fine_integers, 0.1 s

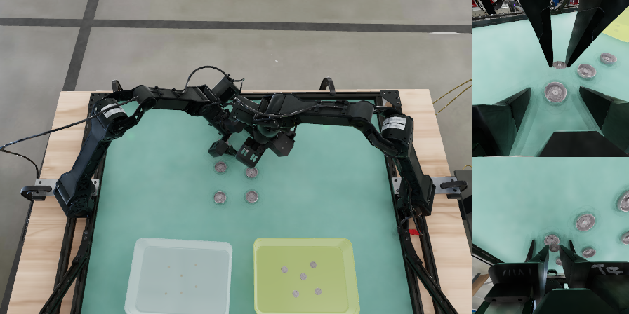R 176 -33 60, 13 18 -97, -84 54 -1, 17. L 192 -11 13, -44 -69 -58, -85 52 3, 80. Camera -300 12 1017, 41 1 -91, 0 -100 -1
17558,-3261,5977,-14127,25715,1450,1651,19171,-1137,1285,11119,-19464,5353,7980

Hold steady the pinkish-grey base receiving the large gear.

17582,-3262,5935,-14126,25716,1450,1083,19165,-1130,1262,11124,-19462,5345,4038
